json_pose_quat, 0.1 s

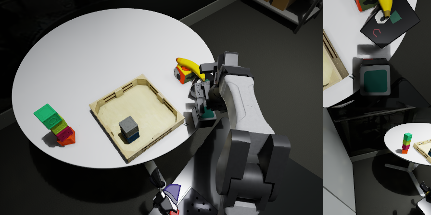R 263 -386 118, 26 -22 -94, -65 -76 0, 74. Camera 160 12 767, 33 -39 -86, -75 -66 1
{"arm": {"position": [0.263, -0.386, 0.118], "rotation": [0.059, 0.923, -0.345, 0.161], "gripper": 0.074}}

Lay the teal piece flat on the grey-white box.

{"arm": {"position": [0.282, -0.400, 0.102], "rotation": [0.062, 0.924, -0.328, 0.186]}}
